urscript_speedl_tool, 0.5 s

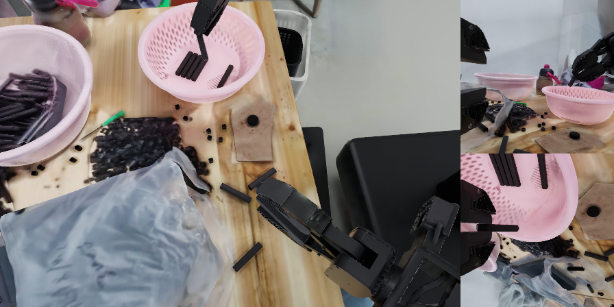R -47 411 455, -51 64 -58, -12 -72 -68, 10. L 47 414 151, -77 6 63, 9 100 1, 32. Camera 549, 1 89 46, 100 -1 0

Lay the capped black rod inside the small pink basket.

speedl(in_tool([0.000, 0.001, 0.000, 0.01, 0.00, 2.07]), a=5) # right
rq_move(255) # right
speedl(in_tool([0.000, 0.000, 0.000, 0.00, 0.00, 0.00]), a=5) # left
rq_move(153) # left
